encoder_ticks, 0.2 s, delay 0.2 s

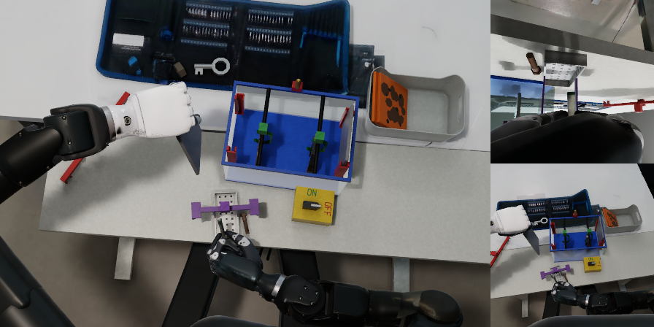R joints -41 -24 81 -24 -121 -4 19, 305 88 73, 73 37 -57, -45 89 0, 6, tips -33 93 166, -35 127 175, -33 94 115, -52 95 112, -70 99 108. L joints -73 68 -55 -9 18 -26 -24, 453 183 276, 27 -15 -95, 33 -91 24, 4, tips 4 96 162, 5 128 172, 14 99 111, 32 102 111, 50 107 111. Camera 145 10 1279, 25 5 -97, 20 -98 0
1579,1779,2971,1775,675,1999,2270,6,-33,93,166,-35,127,175,-33,94,115,-52,95,112,-70,99,108,1220,2816,1423,1951,2256,1756,1774,4,4,96,162,5,128,172,14,99,111,32,102,111,50,107,111

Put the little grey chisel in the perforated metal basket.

1579,1779,2971,1775,675,1999,2270,0,-33,92,166,-35,127,175,-33,94,115,-52,95,112,-70,99,108,1156,2783,1344,1897,2433,1771,1824,0,4,96,162,5,129,172,14,99,111,32,102,111,50,107,111
